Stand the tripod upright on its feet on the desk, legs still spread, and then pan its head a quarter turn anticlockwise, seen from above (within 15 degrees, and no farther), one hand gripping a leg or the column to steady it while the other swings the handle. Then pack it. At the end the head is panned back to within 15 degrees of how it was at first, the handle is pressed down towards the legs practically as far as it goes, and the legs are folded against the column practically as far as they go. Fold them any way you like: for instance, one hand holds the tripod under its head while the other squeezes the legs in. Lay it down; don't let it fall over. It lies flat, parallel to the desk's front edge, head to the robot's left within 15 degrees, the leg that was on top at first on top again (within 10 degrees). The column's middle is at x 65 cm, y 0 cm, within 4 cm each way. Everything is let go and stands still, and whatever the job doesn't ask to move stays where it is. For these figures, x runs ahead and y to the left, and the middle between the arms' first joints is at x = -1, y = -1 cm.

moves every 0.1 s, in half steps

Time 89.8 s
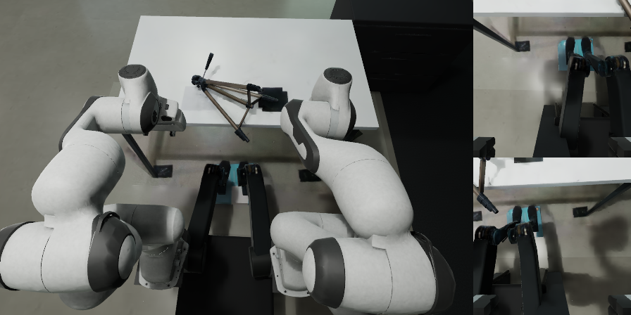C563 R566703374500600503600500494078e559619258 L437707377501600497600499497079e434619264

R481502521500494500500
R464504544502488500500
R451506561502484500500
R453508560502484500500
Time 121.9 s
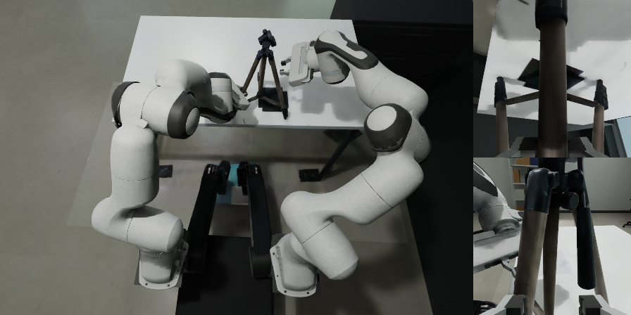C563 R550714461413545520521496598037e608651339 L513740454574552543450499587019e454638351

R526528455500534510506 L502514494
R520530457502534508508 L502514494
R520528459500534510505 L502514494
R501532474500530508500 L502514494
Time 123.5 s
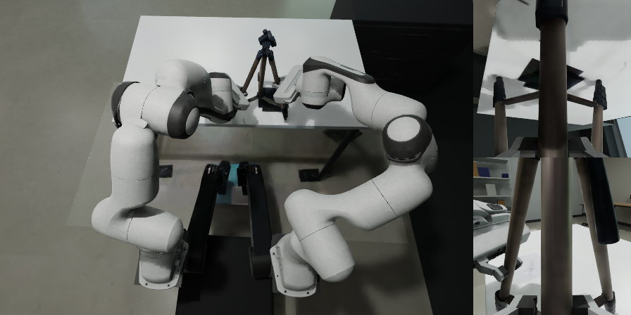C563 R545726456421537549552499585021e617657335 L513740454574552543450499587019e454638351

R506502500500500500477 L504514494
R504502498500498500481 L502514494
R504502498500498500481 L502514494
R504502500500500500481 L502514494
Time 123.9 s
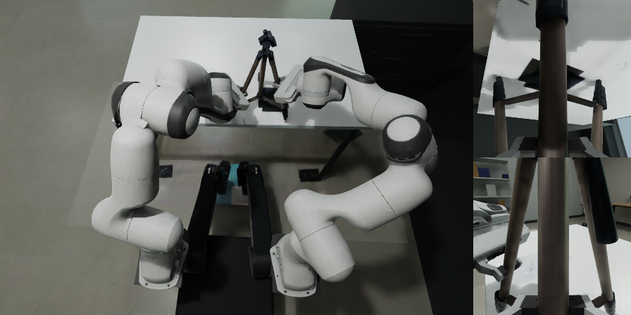C563 R545726456420536548552499586019e617657335 L513740454574552543450499587019e454638351

L502514496
L502514496
L502514496
L502514496
L502514496
L502514496
L502514496
L502514496
L500514496
L500514496
L500514496
L500514496
L500514496
R492498504 L512504503
R485494511502500502490 L523496513500500500490
R475486515506498510490 L533488518504500494490
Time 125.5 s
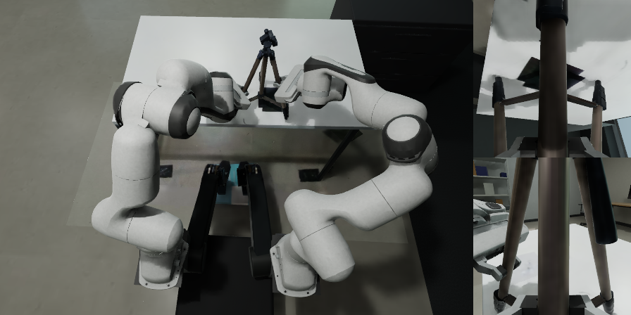C563 R546726457421536550553498585019e617658335 L515740456574552543450499587019e455639352

R463476514509496518490 L539480518507500486490
R454472510509496520490 L545476516509502482490
R458474508509498518490 L547476514509502482490
R458478508509498518490 L545478514509502484490
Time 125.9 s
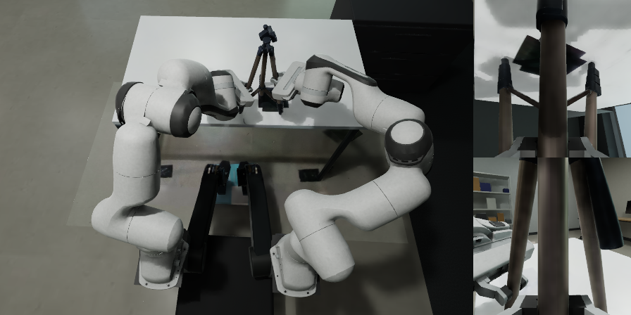C563 R543723460418526551553498585019e620664336 L519738459578543546450500586019e455641354

R460482508509496520490 L545480514511502483490
R462486508507496518490 L543482512509502484490
R464484508507496516490 L543482512509502484490
R464486508507496514490 L537482510507502488490
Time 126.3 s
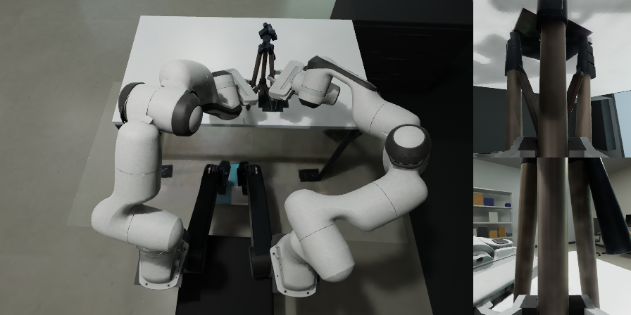C563 R539721462416513552552498585019e622673338 L524736462582531548450500586019e455644357

R464488506507496514490 L537484510507502488490
R466490506505496512490 L536486508506502492490
R468490504502498508490 L534486506504502494490
R472490501 L526486505
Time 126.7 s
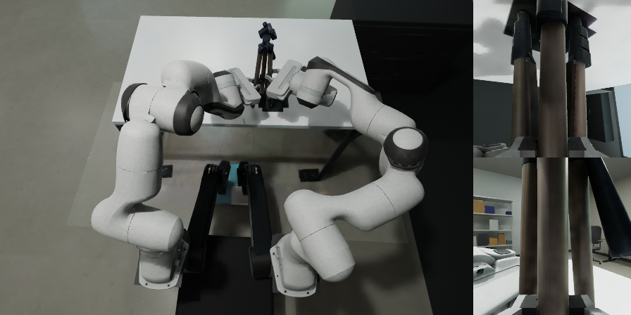C563 R536721463415508553553497585019e623678339 L527736464583526549450500586019e455646358

R474490499 L522486501
R482494495496496500490 L514488495
R486496493 L510490492500502502490
R490496491494496498490 L505490490500502504490
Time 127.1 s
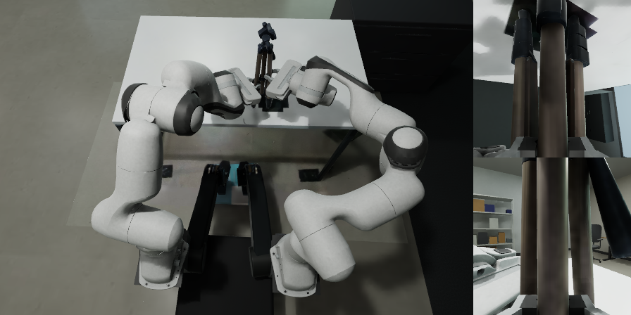C563 R536721463415509552552498585019e622677339 L527736463583527549450500586019e456646358

R494494492496498498490 L500490490498502506490
R498494492496498496490 L498490490
R498494496 L500490492
R498494500 L500492496
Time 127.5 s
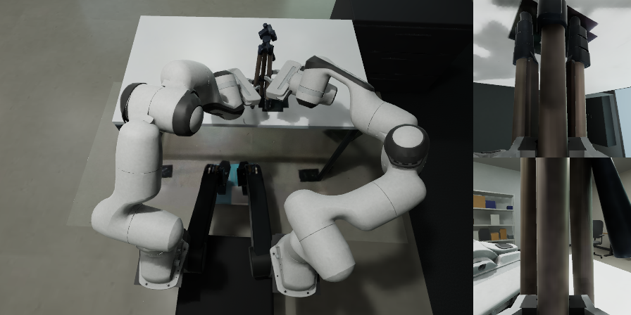C563 R536721461415513551552498586019e622674339 L527736462583529548450500587019e456645357

R498494502 L500492500
R498494502 L500492500
R498494502 L500492500
R498494502 L500492500
R498496502 L500492500
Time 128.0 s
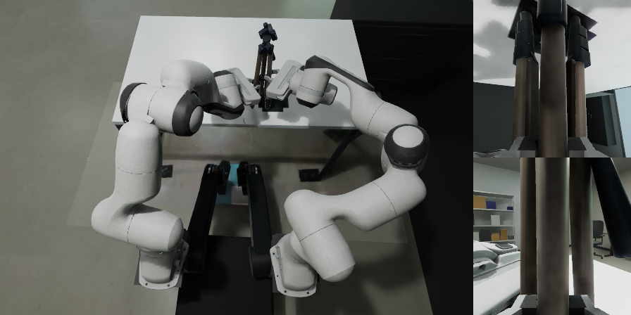C563 R536720461415512551551499586019e622674339 L527735462583529548450499587019e455644357

L502496500
hold
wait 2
L502498500500500500521
L502498500500500500521
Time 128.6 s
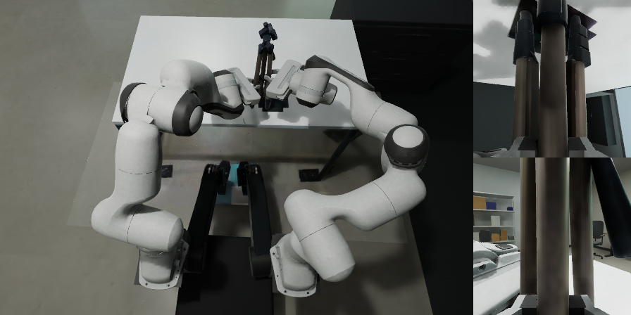C563 R536720462415512551551499586019e622674339 L527735462583529548450499587019e455644357

L502498500500500500520
R500494500 L496508498
R500492500 L496510498
R500496498 L498504500
